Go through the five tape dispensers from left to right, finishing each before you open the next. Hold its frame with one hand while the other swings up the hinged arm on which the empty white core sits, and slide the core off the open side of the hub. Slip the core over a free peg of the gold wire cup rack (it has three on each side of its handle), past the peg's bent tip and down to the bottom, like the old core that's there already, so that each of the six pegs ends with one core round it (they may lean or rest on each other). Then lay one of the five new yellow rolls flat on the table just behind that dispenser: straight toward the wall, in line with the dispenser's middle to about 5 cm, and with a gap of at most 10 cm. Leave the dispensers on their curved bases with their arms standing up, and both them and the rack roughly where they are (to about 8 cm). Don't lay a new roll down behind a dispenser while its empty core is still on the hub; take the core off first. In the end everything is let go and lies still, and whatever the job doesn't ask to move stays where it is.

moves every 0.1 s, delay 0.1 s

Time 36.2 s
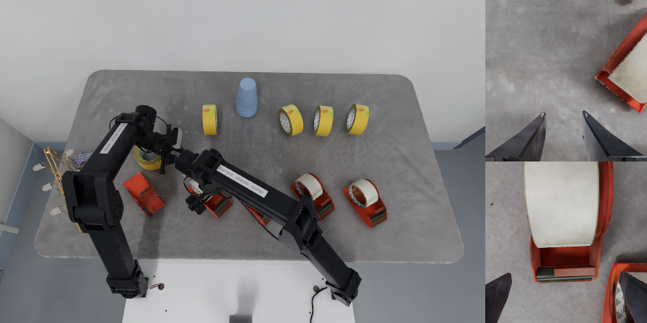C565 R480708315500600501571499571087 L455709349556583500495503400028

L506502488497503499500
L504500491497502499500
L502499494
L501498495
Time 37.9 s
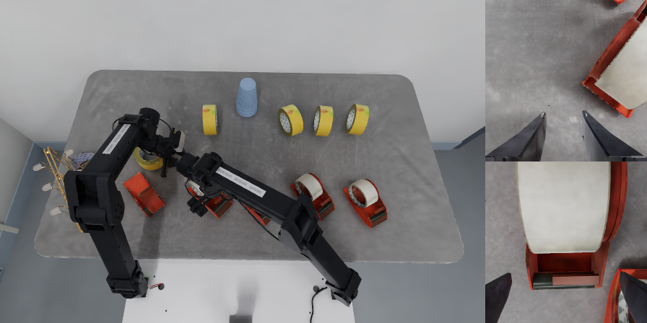C565 R480714315500600501569499572087 L456710346557582496492500400028

R498516502
R498512502
R498507502500500500467
R499505501500500500467
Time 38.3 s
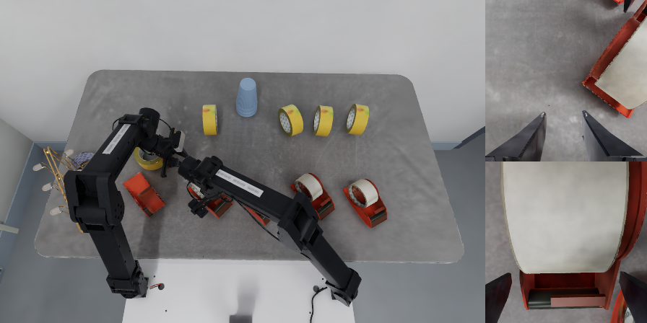C565 R479718315499600502569499572073 L456710346557582496492500400028

R500504500500500500481
R500504500500500500486
R500503500500500500486
R500503500500500499486
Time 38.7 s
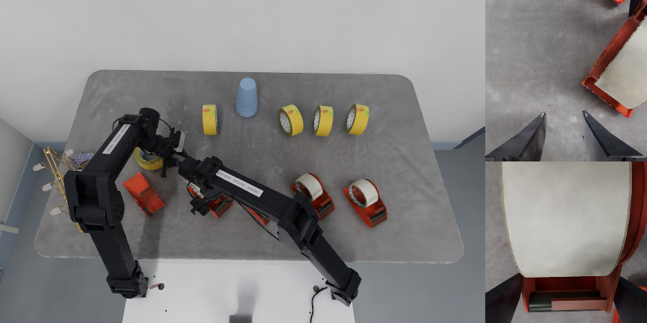C565 R479718315499600502569499572069 L456710346557582496492500400028

R500503500
R500503500
R500503500
R500503500
R500502497500504500490
R500501495500508500490
R500501491499514500490
R500501487499518499490
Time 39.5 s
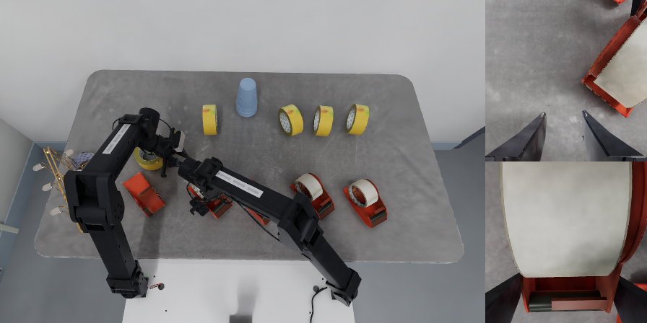C565 R479719314499600502575499566069 L456710346557582496492500400028

R499501486499520499490
R500500486499521499490
R500501486499521499490
R500501486499521499490
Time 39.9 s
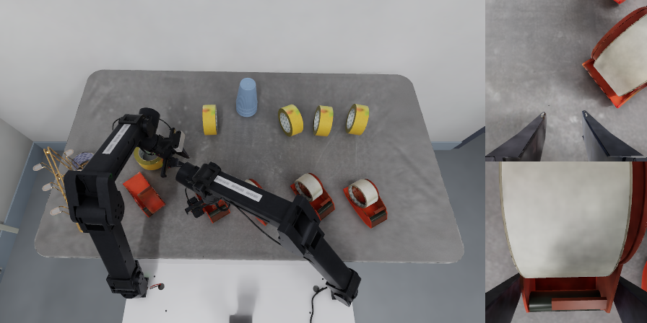C565 R478719310499600503589499545069 L456710346557582496492500400028

R499501487499520499490
R499501488499520499490
R500501488499521499490
R500501489499521499490
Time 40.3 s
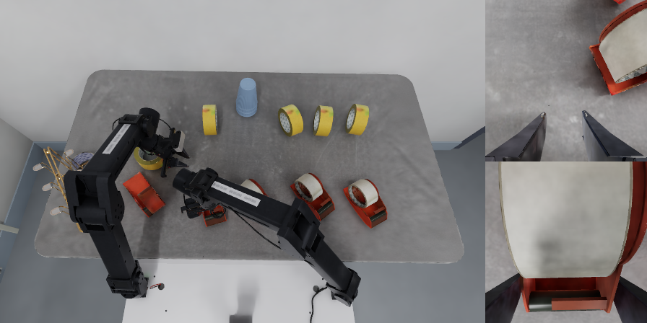C565 R477719307500600503598500521069 L456710346557582496492500400028

R500501490499520499490
R500501490499520499490
R501502492499516498490
R501502493499513498490
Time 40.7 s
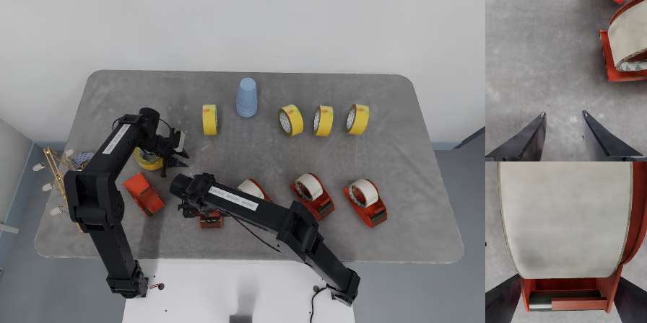C565 R475719304500600504600500498069 L456710346557582496492500400028

R502502495498508498490
R503502496499503498490
R504502497499501498514
R504502497499500499513
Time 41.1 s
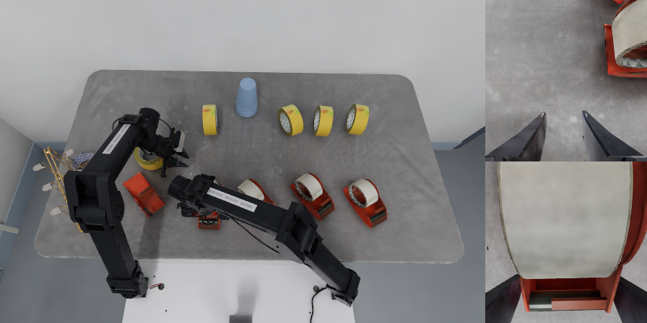C565 R475719303501600504600499492072 L456710346557582496492500400028

R503501498499500499509
R501497500
R501496501
R501497500
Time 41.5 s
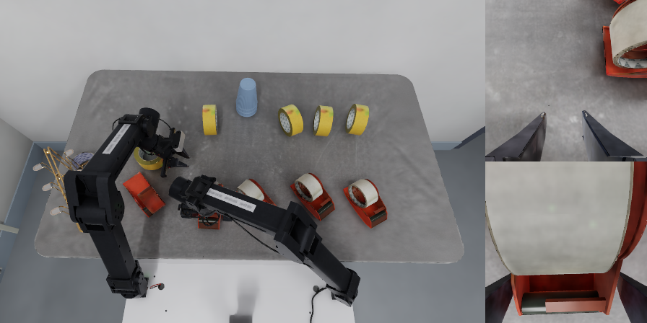C565 R476720303502600502600498492080 L456710346557582496492500400028

R501498500504500500500
R500498499508500499500
R499499499516501499500
R499501498520501499500
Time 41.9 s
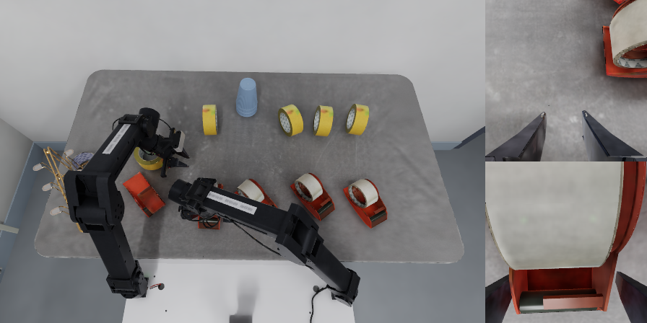C565 R476720302504599511600497492080 L456710346557582496492500400028

R498500499522501499500
R498499500523501500500
R499499502523501500500
R498499501523501500500
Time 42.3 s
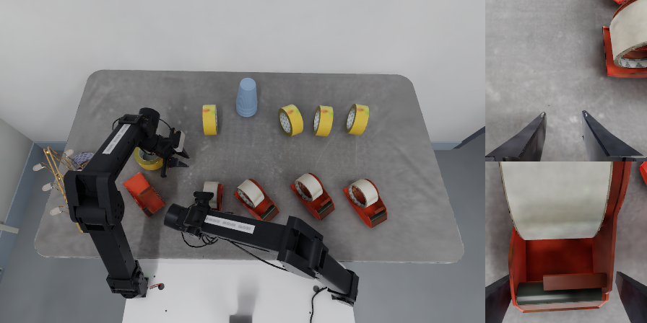C565 R476721299506593537600497493080 L456710346557582496492500400028

R498499501523501500500
R499498500523501500500
R499497500523501500500 L504500493
R499498500523501500500 L508500486
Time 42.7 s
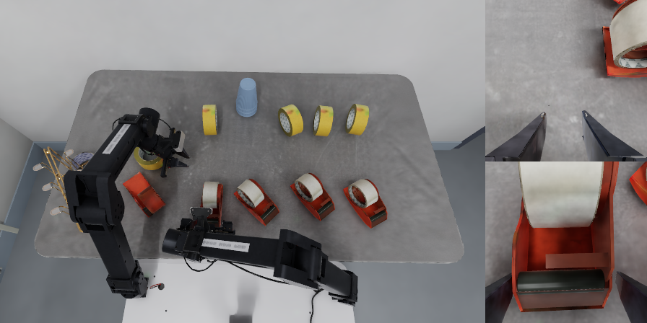C565 R476721298507579562600497493080 L456710345557582495492500400028

R500500500523501499500 L511499483
R501501499523501499500 L512499484
R500500499523501499500 L511500484
R500500499523501499500 L511501484
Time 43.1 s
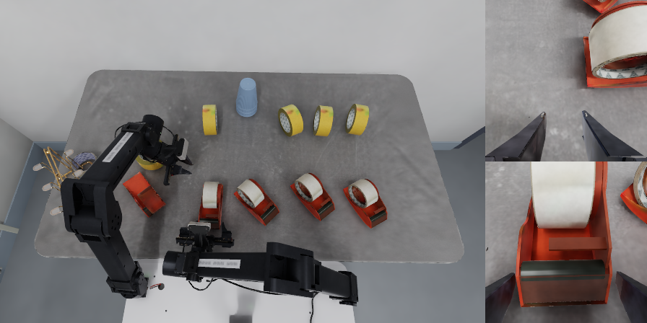C565 R475722297508558581600498492080 L461709337557582495491500400028

R501500499521501499500 L510500486
R501499499517501499500 L509500489
R501498500514500499500 L507500491
R501498501509500500500 L504501495
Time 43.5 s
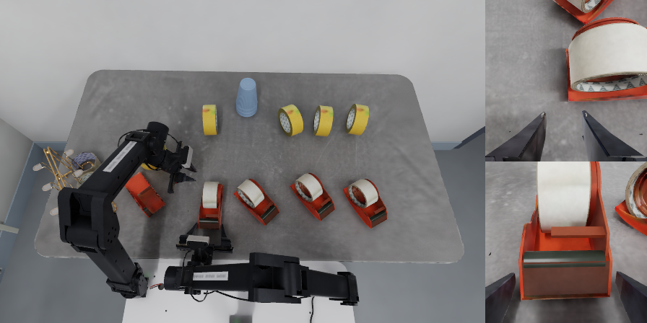C565 R475722296509539592600498492080 L464709332557582495491500400028

R501499500506500500500 L503501497
R501500500505500499500 L503501496
R501500499506500499500 L504500495
R501499500506500499500 L504500495
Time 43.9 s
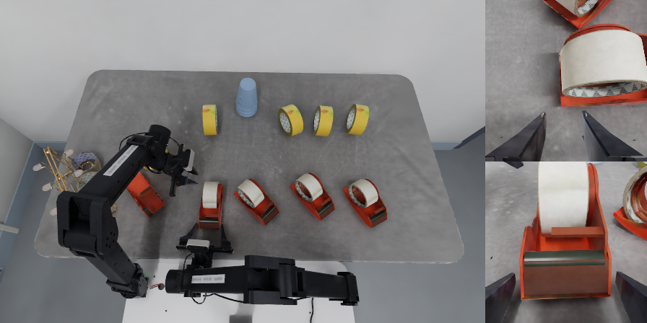C565 R475722296508534594600499491080 L465709330557582495491500400028

R501499500506500499500 L504501495
R501499500505500499500 L503501496
R501499500503500499473
R501499500502500499473
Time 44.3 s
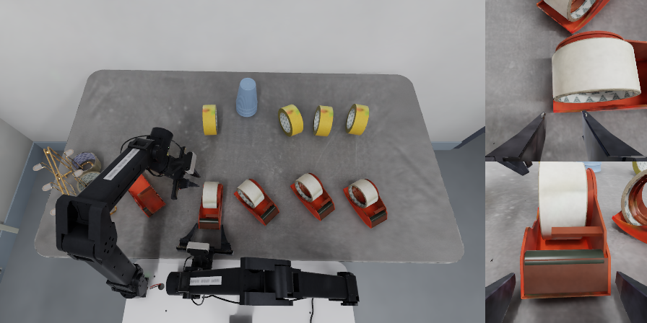C565 R475722296509529595600499491069 L466709328558582495491500400028

R501500500501500499486
R501500500501499499486
R501499500501499499486
hold
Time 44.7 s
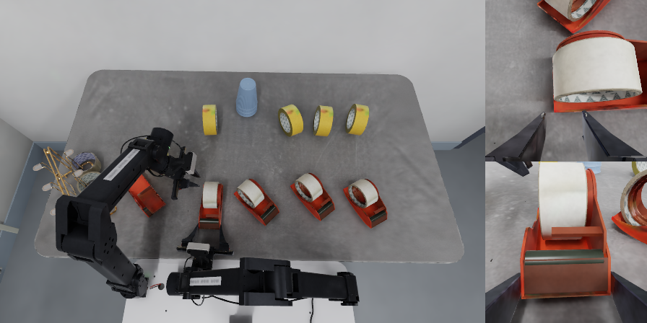C565 R475722296508528596600499492069 L466709328557582495491500400028

hold
hold
hold
hold
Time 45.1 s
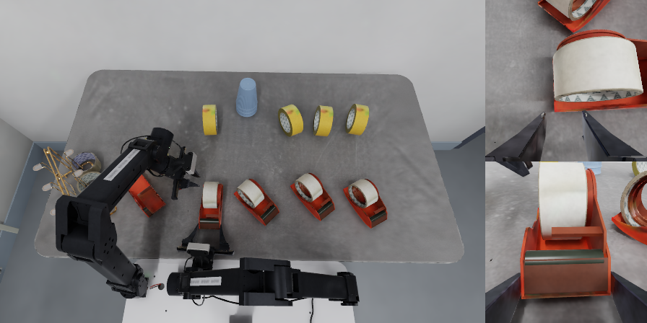C565 R475722296508528596600498492069 L466709328557582496492501400028

hold
hold
R499500500500500500514 L501504503500498500500
R499500500500500500508 L502507505500495500500
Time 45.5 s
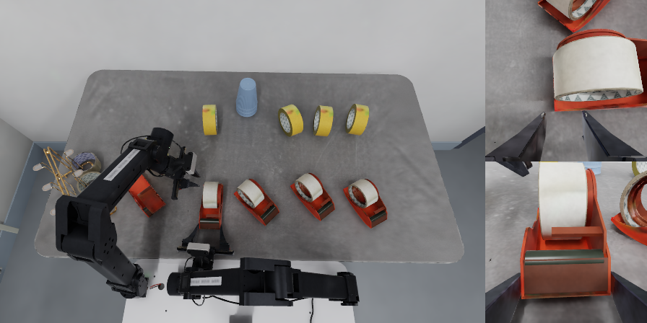C565 R475722296508528596600498492072 L466710328557582496492500400028

R500500501 L506512504500496500500
R500500502500499500500 L509514502
R500501503 L509514501
R500501503500499500500 L505509502
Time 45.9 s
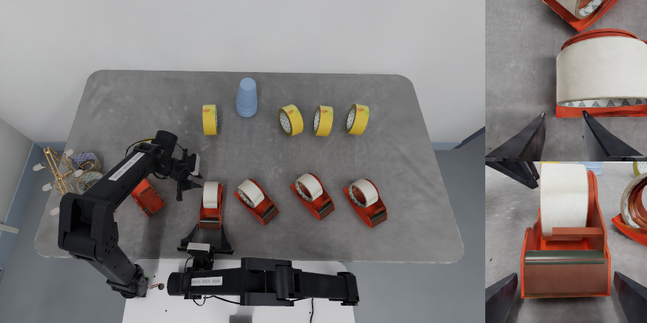C565 R475722296507528596600498493077 L469714329557582498495500400028

R501501503500498500500 L504507502
R500501503 L504507501
R499501503 L505508500
R500501503500499500500 L505508501
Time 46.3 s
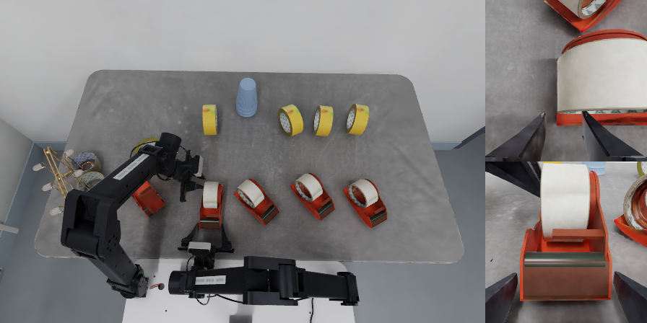C565 R475722297506528596600498495077 L471716329557582498496501400028

R501501502500499500477 L504508501
R500500502500499501477 L504507501
R500501501500500500486 L502505501
R500501501500500500486 L501503500
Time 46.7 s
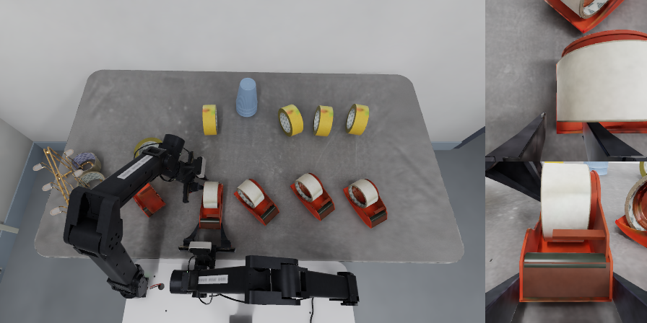C565 R476722297504529596600498496069 L472718329557582498496501400028

R500501501500500500486
hold
hold
hold
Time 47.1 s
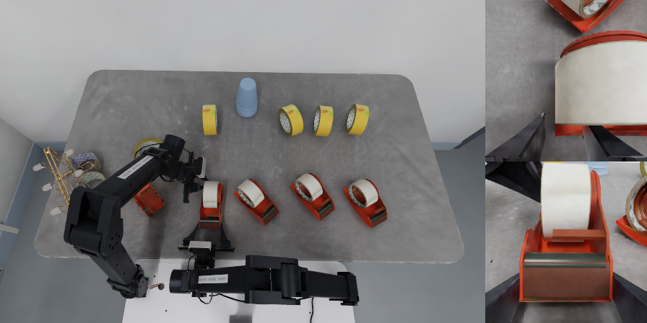C565 R475722297504529596600498496069 L472719329557582498496501400028

hold
hold
hold
L500500501500500500472
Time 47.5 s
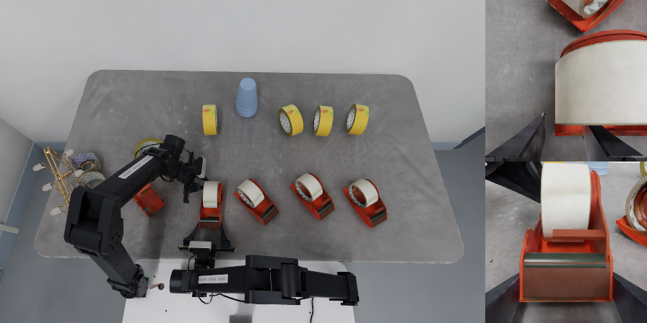C565 R475722297504528596600498496069 L472719329557582498496500400028

L500500500500500500472
L500500500500500500486
L499501498500500500494
L499500499500500500494
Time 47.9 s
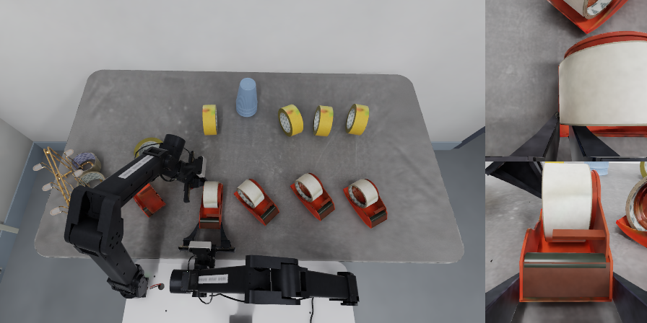C565 R476722297504528596600498496069 L472719330557582499496501400006

L500501499499501500494
L499491496502500500494
L498482493505500500494
L499471486507500499494
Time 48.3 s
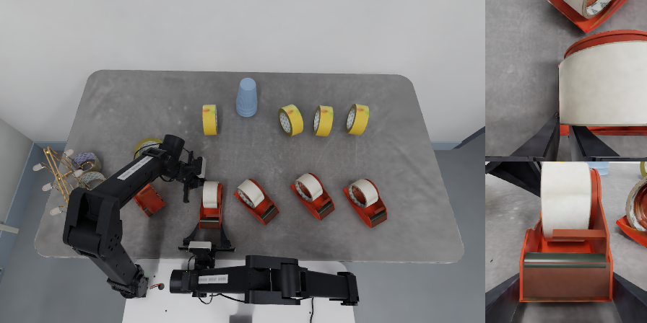C565 R475722297504528596600498496069 L472716329557582502496505400006

L500468480508501499495
L501471473509500499495
L500476469508500499495
L499479468507500499495
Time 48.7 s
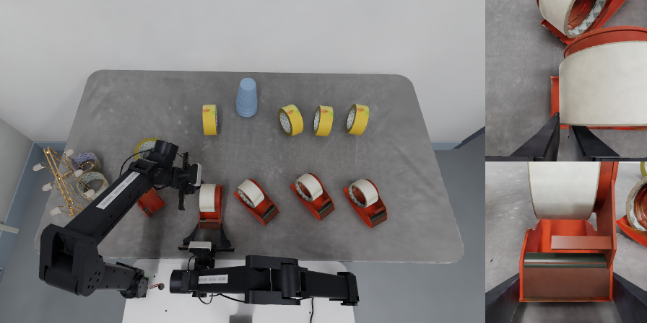C565 R475722297504529596600498496069 L471704321558580514496520402006

L498486464507500500495
L498490462508499500495
L497494469508499501495
L497498479506499501495
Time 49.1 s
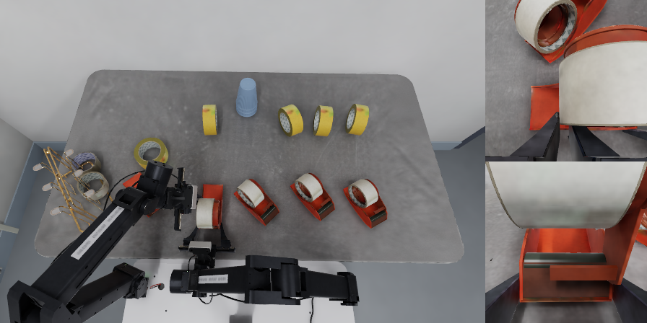C565 R476722297504529596600498496069 L471699307559578522495531405006

L498500485506498500495
L491499493504498500495
L484498501502498500495
L477497503
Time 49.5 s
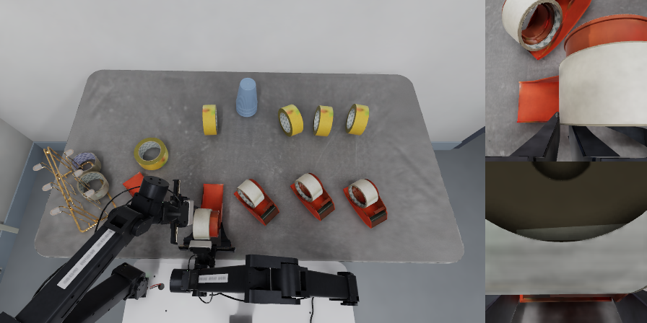C565 R476722297505529596600498496069 L467699303557578526497534406006

L473497502
L474488503500498497495
L479476503498497494495
R500499499501500500519 L486472505495494489495
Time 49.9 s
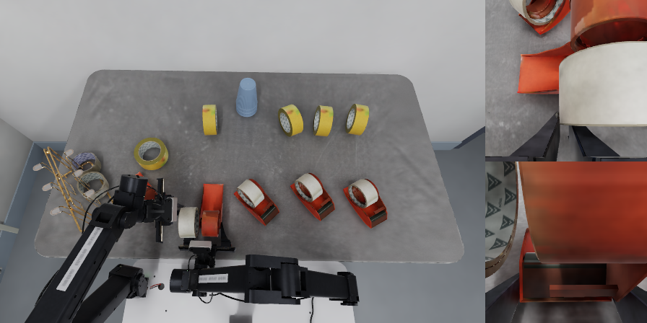C565 R476722297505529596600498496069 L456696304558577526502531405006

R500499500501500500519 L489476504491491486495
R499499500500500500513 L490480504489489485495
L491480504490489485495
R499494487 L491481504490488485495
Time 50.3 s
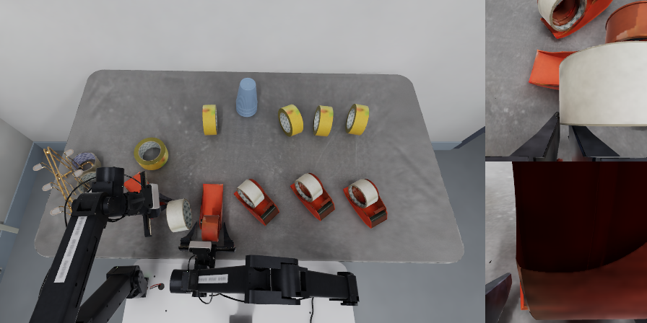C565 R476722297504528596600498496087 L451690306566571525520515403006

R500488475 L492482504490488485495
R504480475495499500500 L493483504490488485495
R509474484491500500500 L493484504490487485495
R510468498488500501500 L494484504491487485495
